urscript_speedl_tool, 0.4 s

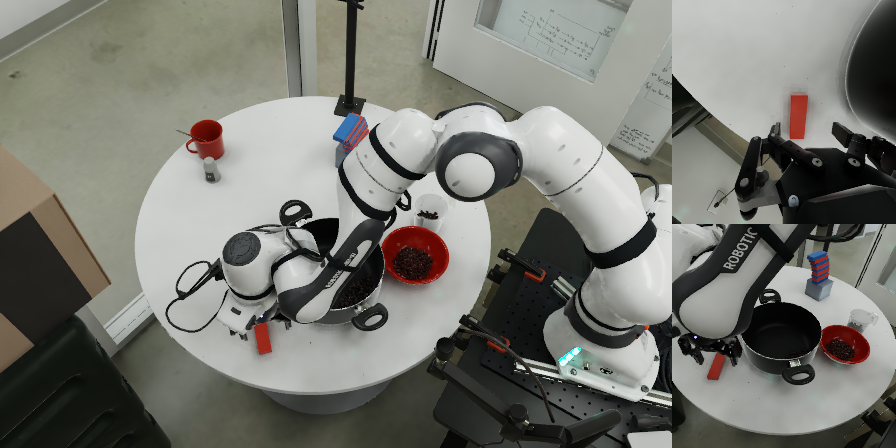R -144 1209 542, 3 100 -2, 96 -3 26, 88. Camera 1243, 1 82 57, 100 -1 0

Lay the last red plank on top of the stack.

speedl(in_tool([-0.001, -0.001, 0.006, 0.01, 0.00, 0.01]), a=5)
rq_move(0)
